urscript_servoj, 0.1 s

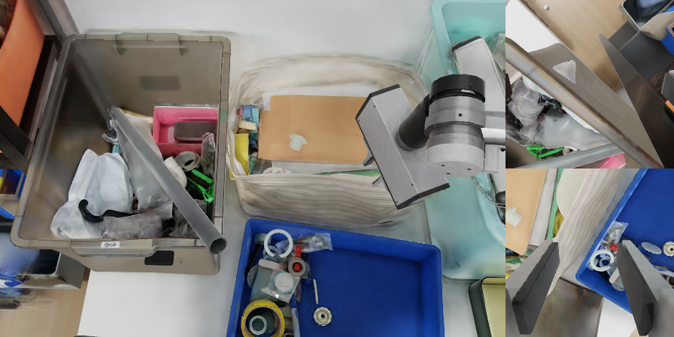R joints 33 65 -18 -114 -76 -72 -30, 434 -219 368, 21 4 -98, -88 -42 -21, 31. L joints 17 49 -52 -105 93 -133 -16, 357 436 380, -2 1 -100, 65 76 -1, 82. Camera 86 -47 998, 47 4 -88, 8 -100 0
servoj([0.5797, 1.1401, -0.3174, -1.9908, -1.3189, -1.2596, -0.5305]) # right
rq_move(160) # right
servoj([0.3011, 0.8607, -0.9021, -1.8243, 1.6312, -2.3135, -0.2800]) # left
rq_move(0) # left

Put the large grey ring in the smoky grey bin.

servoj([0.5681, 1.1583, -0.3270, -1.9849, -1.3307, -1.2480, -0.5472]) # right
rq_move(161) # right
